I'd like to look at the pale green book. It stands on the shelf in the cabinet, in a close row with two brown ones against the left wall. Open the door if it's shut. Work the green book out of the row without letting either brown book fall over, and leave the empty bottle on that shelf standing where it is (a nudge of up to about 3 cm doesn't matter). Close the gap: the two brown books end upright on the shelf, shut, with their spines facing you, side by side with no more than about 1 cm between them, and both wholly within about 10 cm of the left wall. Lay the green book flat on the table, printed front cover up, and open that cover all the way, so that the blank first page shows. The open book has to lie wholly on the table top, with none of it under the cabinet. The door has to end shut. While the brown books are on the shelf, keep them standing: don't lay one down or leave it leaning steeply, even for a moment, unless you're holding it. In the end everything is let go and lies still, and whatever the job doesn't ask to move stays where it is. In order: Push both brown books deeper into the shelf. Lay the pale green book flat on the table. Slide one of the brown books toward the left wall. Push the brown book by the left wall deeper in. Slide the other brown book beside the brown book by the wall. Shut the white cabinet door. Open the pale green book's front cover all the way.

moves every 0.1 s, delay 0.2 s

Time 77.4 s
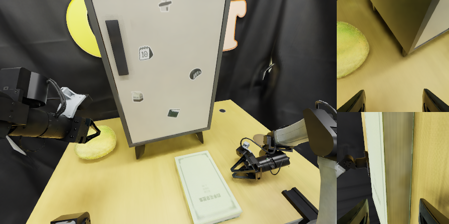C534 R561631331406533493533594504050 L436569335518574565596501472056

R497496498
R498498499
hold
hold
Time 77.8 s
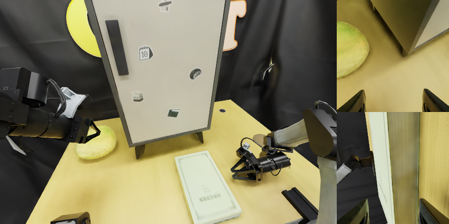C534 R560629330405530493530595501050 L436569335518574565596501472056

hold
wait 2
R491501499
R482502497
R475502496
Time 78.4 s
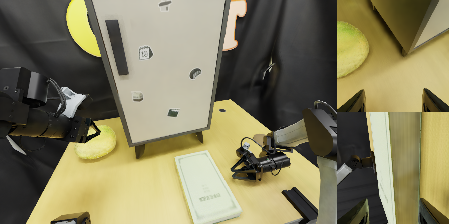C534 R560629330405530493530595500050 L436569335518574565596501472056

R474501500
R480499505503503499500
R484499508503503499500
R489497509503503499500
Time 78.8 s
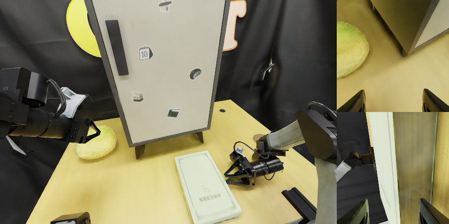C534 R551630326405530489530595499050 L436569335518574565596501472056

R491495508503503500500
R492490507503502500500
R493486507503502501500
R494481507503502501500
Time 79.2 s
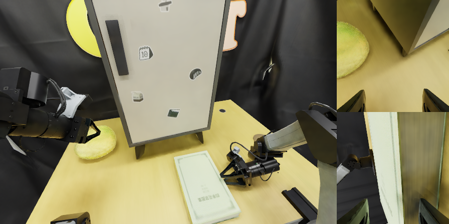C534 R548630326406532491532595499050 L436569335518574565596501472056

R495478506503502501500
R494476504
R493475503
R491472502500501500500
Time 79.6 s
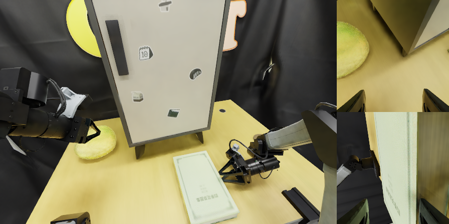C534 R547626327406533492533595501050 L436569335518574565596501472056

R489470501500501498500
R484465500500502494505
R481462500500502489505
R478464501501502485500
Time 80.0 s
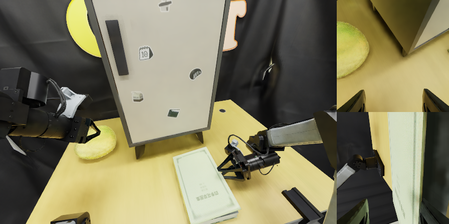C534 R543617326406534492534594502052 L436569335518574565596501472056

R478469503500503482500
R477472507501504481500
R477471509502505480500
R475472509503506480500
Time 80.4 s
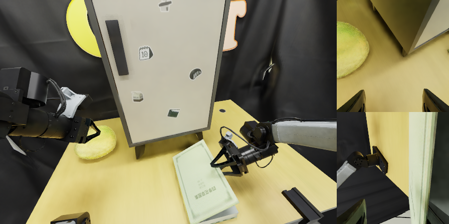C534 R535606322412546488546589503055 L436569335518574565596501472056

R473473508504507480500
R471477508504507480500
R470479508505508481500
R468482508505508481500
